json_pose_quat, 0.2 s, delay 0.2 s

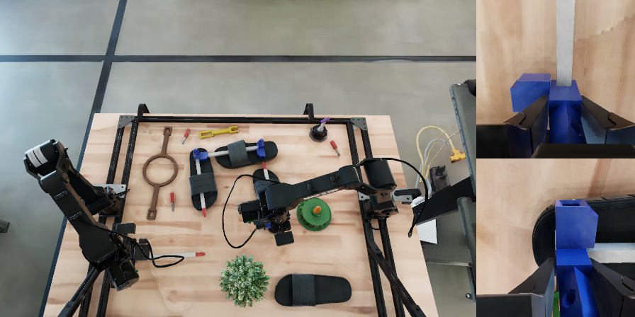R -52 -121 61, 0 -14 -99, 98 19 -2, 22. L -173 349 63, 0 3 -100, -100 -7 -1, 22. Camera -294 14 1054, 43 0 -90, 1 -100 0
{"right": {"position": [-0.052, -0.121, 0.061], "rotation": [0.044, 0.635, 0.770, -0.052], "gripper": 0.022}, "left": {"position": [-0.173, 0.349, 0.063], "rotation": [0.011, -0.733, 0.681, 0.007], "gripper": 0.022}}

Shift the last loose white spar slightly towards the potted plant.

{"right": {"position": [-0.049, -0.122, 0.059], "rotation": [0.048, 0.636, 0.769, -0.051], "gripper": 0.000}, "left": {"gripper": 0.000}}
